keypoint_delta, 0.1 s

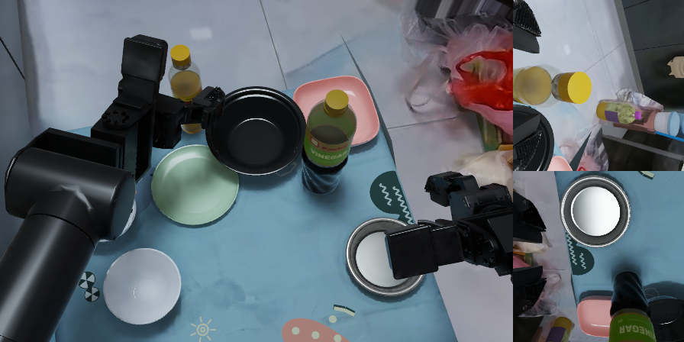R 245 790 309, -9 88 46, -20 -47 86, 28. L -106 800 519, 24 57 79, 96 0 -29, 71. Camera 921, 0 91 42, 100 0 0

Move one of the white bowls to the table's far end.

R500500500501502496499498504 L501500499505500498496500501
